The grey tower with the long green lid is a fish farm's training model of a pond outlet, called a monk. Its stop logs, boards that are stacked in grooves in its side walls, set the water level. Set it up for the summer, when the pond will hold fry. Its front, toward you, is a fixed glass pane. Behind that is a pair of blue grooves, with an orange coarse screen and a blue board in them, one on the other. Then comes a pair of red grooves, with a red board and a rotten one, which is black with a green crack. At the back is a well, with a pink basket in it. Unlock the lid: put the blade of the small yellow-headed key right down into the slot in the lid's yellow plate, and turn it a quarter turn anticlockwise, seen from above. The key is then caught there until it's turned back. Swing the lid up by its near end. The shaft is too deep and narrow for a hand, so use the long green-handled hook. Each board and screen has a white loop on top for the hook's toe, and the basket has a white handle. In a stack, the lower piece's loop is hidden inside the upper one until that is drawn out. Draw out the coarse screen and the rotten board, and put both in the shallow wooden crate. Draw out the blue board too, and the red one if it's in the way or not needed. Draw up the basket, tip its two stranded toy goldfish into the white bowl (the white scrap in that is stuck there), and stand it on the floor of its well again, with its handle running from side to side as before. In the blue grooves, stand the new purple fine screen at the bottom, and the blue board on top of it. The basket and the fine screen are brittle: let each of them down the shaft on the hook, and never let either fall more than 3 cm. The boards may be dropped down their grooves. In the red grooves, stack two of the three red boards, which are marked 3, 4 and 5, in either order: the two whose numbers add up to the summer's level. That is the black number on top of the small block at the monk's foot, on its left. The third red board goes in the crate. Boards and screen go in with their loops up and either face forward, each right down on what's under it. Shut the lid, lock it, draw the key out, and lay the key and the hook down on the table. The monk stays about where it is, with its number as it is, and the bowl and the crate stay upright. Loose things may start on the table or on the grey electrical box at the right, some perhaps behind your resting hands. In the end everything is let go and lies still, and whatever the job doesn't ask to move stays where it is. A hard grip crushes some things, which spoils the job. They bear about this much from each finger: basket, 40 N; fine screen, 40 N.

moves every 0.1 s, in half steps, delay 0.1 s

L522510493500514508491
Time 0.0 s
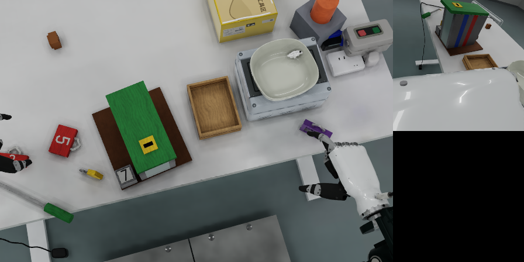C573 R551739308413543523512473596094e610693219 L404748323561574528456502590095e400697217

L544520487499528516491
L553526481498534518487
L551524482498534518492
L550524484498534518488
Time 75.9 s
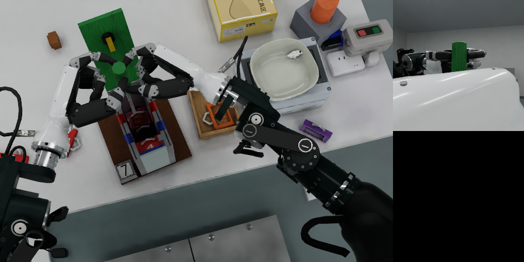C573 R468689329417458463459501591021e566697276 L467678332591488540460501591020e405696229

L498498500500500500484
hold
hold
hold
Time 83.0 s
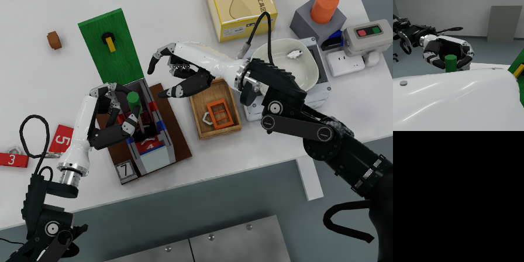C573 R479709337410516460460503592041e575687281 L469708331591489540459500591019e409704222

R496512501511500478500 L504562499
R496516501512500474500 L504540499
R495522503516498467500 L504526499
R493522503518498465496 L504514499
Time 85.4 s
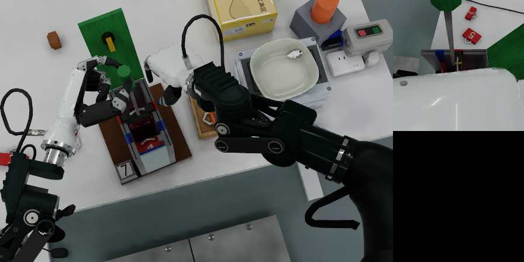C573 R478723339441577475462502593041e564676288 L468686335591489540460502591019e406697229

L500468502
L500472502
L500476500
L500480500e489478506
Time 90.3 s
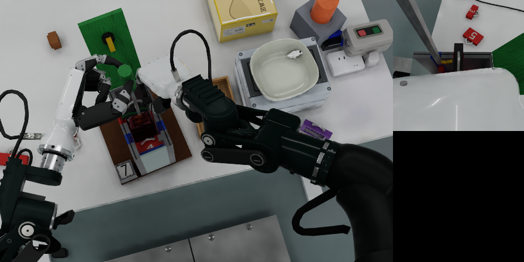C573 R474731338442578477462499592013e560676288 L470679329591488540459500591019e403693228

R542464540522506493491 L521544449e490510471
R548472541524504491491 L512554466
R553480540527504490491 L506570481
R542486532522504493491 L504562491
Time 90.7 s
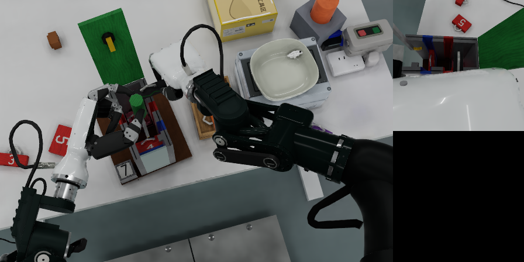C573 R481725345446583491464487592013e564674289 L473688322591488540460500592019e402696223

R536496522518502494491 L503562495
R538504521520500492491 L502568498e526544473
R544510524522500493491 L502584498e531548470
R530508513511500494491e512494501 L502554498
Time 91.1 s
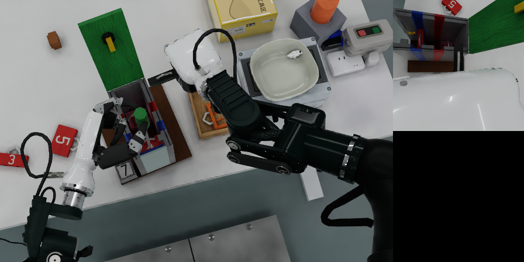C573 R489724350450586505464474589013e568673289 L473700321591489540460499592019e405702219

R536518512516500491491e515496499 L502538498
R545516518529496490491 L504532499
R557536512532494486491 L504528499
R558548505530492486491 L504512499e512514492
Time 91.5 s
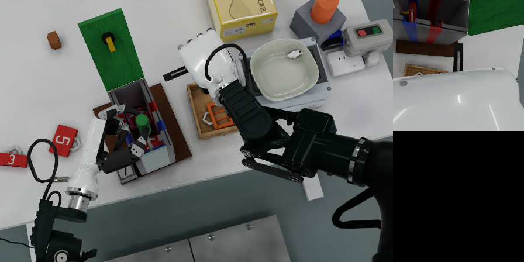C573 R496727354455587519459462583013e571673288 L473708321591489541459500591019e407706216

R550562495525492487491 L501504504e513512497
R543568491521492488491 L495504511
R532564486514492491491 L495504513
R522564484512492492491e501550476 L497500514
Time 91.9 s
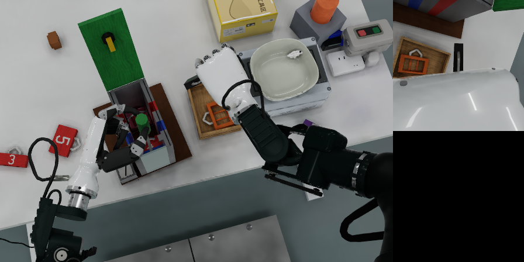C573 R505738354461586533450451571013e574679285 L473709322591489540459501591019e409707216

R518572482512492492491e496560471 L497498516
R519578478508494493491 L497498516
R513576480503494495491 L500486510
R507574487503494497491 L503476505
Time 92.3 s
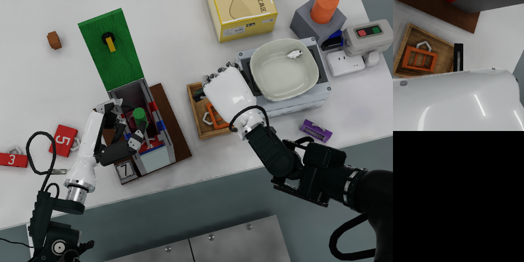C573 R509750351463585538444447564013e572689281 L471709325591489540459501591019e409707217

R503568488 L502452500
R498560489 L500434500
R496544491 L500434500
R495524493498502500530 L500436500
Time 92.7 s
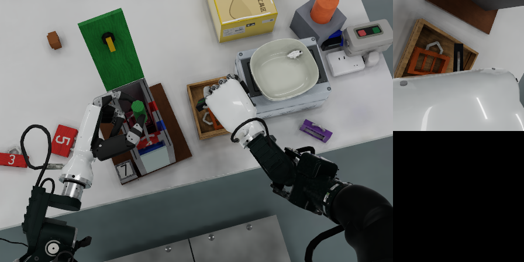C573 R510762351463585539442447562013e564697276 L472698325591489540460501592019e407704220

R497510495498500500530 L500430502
R500502498500500500520 L502434502
R502502498500500500505 L499434504
R501502496 L497436503
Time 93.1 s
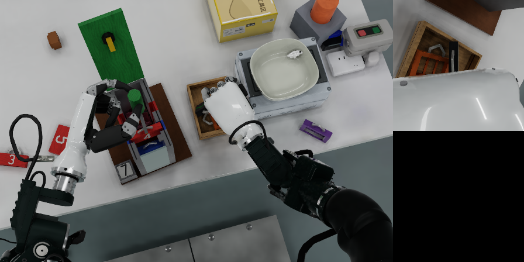C573 R509763350464585539442447562033e562699275 L472687325591489540460502591019e405700223

R501504496 L499438504
L494466517
L490486528e489470520
L487496532e490470518
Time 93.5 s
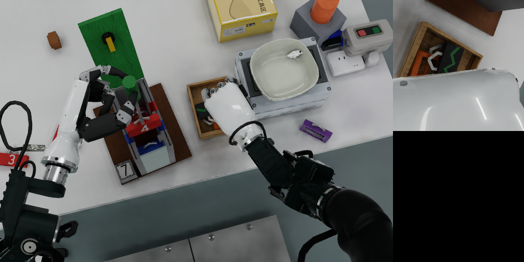C573 R509764350464585538442447562033e562699275 L471679327591488540460501592019e404696227

L490496518
L493498515
L495502515
L495502515
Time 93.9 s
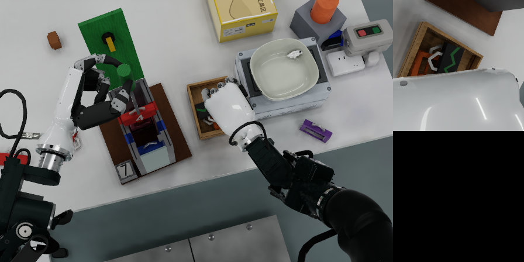C573 R509764350464585538442447562033e562699275 L469678331591489540459501591019e403692230

L499500512e494480509
L500498510e492478508
L494498511
L494500511
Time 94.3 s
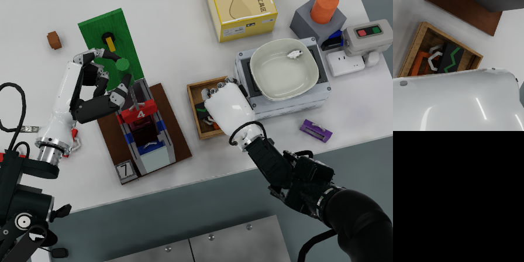C573 R509764350464585538442447562033e562699275 L468678334591488540460501592019e402690231

L495502511
L501502506
hold
hold
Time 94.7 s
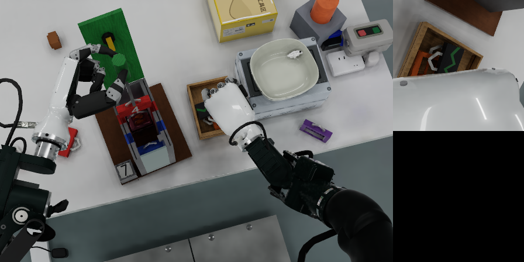C573 R509764350464585538442447562033e562699275 L467678335591489541459501591019e402689232

hold
hold
hold
hold
hold
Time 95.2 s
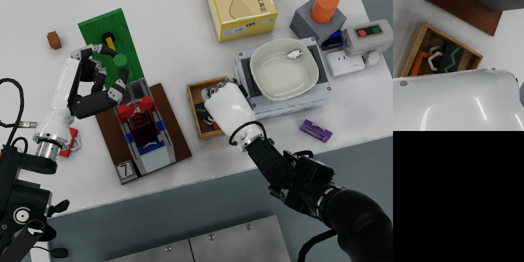C573 R509764350464585538442447562033e564698275 L467678335591489540460501591019e403689232

hold
R505478495 L500504500
R510458490 L500510498
R518442494 L500520498
R522440495 L500530500
R516462500 L500536500
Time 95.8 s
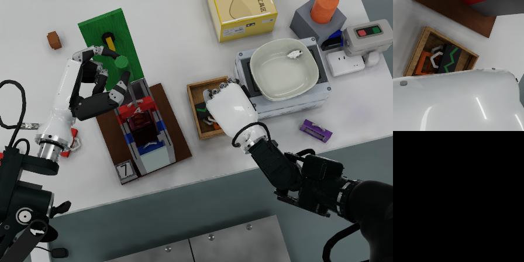C573 R510756347463585537442448563033e572693278 L468680335591489540460500592019e403690231

R511484506e520502492 L498540500
R503498505e511512488 L498556500
R505508497 L498572500
R504504499 L498564498
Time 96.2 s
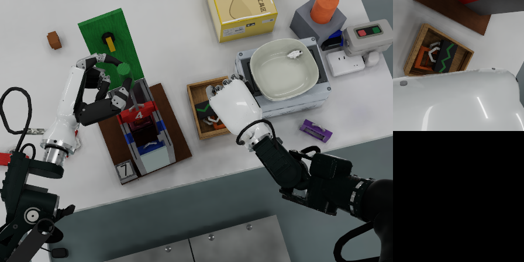C573 R512753347463585538442447562033e576691278 L467688335591489540460500591019e404694229

L498562498
R500496502 L498570500
L500564498
L500562498
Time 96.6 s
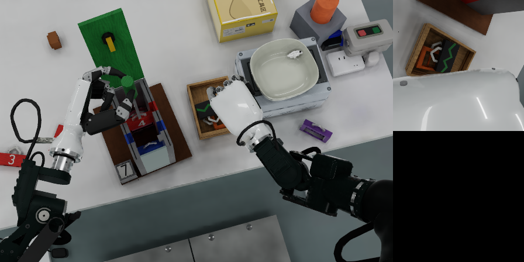C573 R512753347464585538442447562033e576691278 L467701335591489540460500591019e407699227

L500568500
L498562498
L498552498496498499490
L500550498
